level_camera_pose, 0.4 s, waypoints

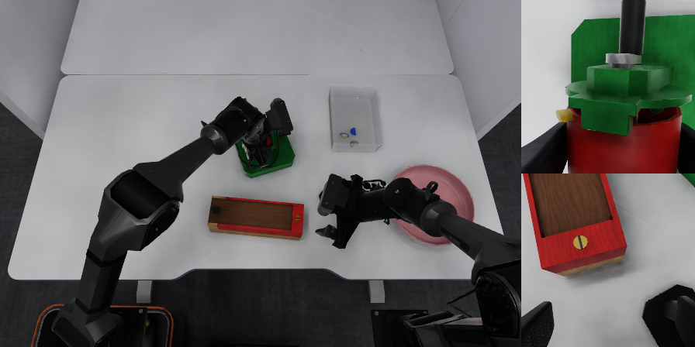R 150 789 252, -47 87 16, 33 0 94, 86. L -10 795 453, 9 94 34, 31 29 -90, 69. Camera 876, 0 91 41, 100 0 0
R537697313453587516533500594086 L497699363509594534531529410069

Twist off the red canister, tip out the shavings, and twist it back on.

L499699363509594533531529409059
